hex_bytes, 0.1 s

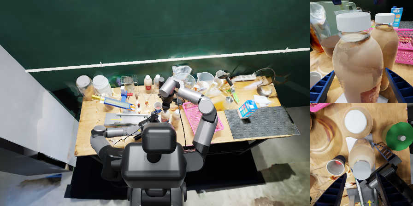R 64 1087 596, 1 100 1, -18 1 -98, 55. L 60 1211 592, 83 18 53, 54 -1 -84, 96. Camera 1344, -1 86 51, 100 2 0

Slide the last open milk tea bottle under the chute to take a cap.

80080080480080358473F8227FA7D68008008000EF
